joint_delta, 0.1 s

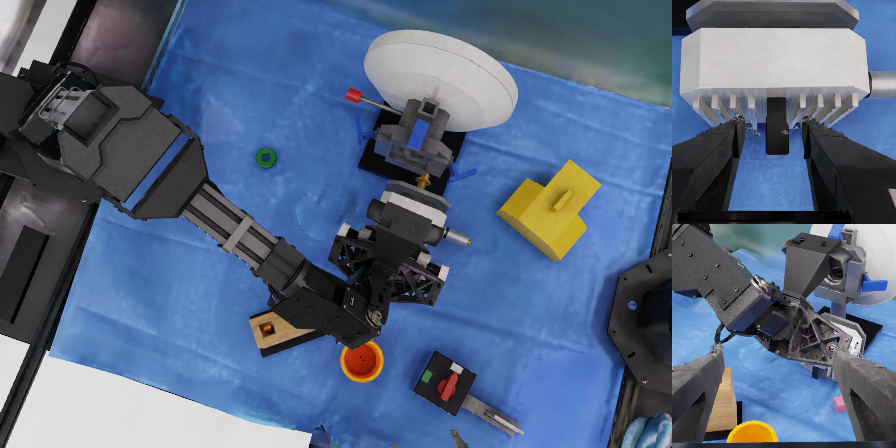R joints 58 32 -15 -74 114 111, -252 -113 270, 85 51 -8, 51 -86 0, 58. L joints -18 37 -11 -135 -77 61, -9 -35 76, 69 -11 -71, -11 -99 5, 30. Camera -185 8 911, 19 6 -98, 31 -95 0

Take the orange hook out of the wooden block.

R500500500500500500501 L493498503501505502501
